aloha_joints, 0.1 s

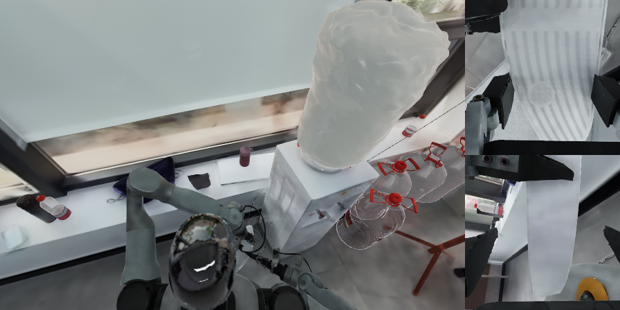R joints -136 23 49 126 98 -11 -34, 226 -127 442, 46 85 -25, 15 -35 -92, 91. L joints 129 79 -95 -115 7 -13 47, 281 -122 446, 1 -28 -96, 48 84 -24, 61. Camera -65 -62 1529, 64 3 -77, 4 -100 0
[2.253, 1.373, -1.666, -2.012, 0.114, -0.228, 0.821, 0.66, -2.367, 0.395, 0.857, 2.202, 1.702, -0.190, -0.586, 0.99]

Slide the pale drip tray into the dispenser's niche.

[2.253, 1.373, -1.666, -2.012, 0.114, -0.228, 0.821, 0.22, -2.336, 0.377, 0.821, 2.203, 1.711, -0.173, -0.571, 0.95]
